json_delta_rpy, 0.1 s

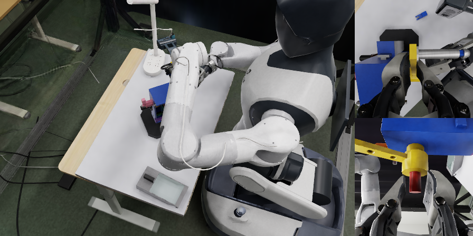R 360 -13 227, 31 95 -1, 3 -2 -100, 25. L 409 -12 316, 37 -38 -85, -72 -69 -1, 7. Camera 110 743 1244, 19 -51 -84, -94 -35 0

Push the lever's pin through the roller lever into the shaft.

{"right": {"grip": 0.21}, "left": {"position": {"x": 0.0, "y": -0.3, "z": -0.2}, "grip": 0.00}}
